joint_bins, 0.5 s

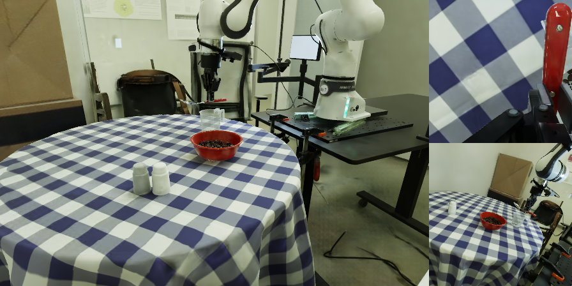R joints 0 10 -21 -141 8 151 -30, 449 -185 126, 1 1 -100, -4 100 1, 14. Camera 851 763 347, -38 -85 -37, -91 41 0

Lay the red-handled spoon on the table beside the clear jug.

111 142 125 142 138 126 104 0
